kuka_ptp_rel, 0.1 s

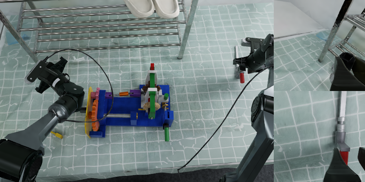R joints -21 127 -110 5 69 -13, 456 -464 71, 14 -1 -99, -17 -99 -1, 35. L joints -20 97 -58 -88 -58 33, 440 319 195, 72 63 -30, 69 -66 30, 21. Camera -8 -1 899, 43 -1 -90, -5 -100 -1

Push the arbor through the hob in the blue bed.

R: GRIP(35.8)
L: PTP_REL {A1 -1.66, A2 -3.01, A3 1.55, A4 -0.94, A5 0.49, A6 -0.58}
L: GRIP(0.0)
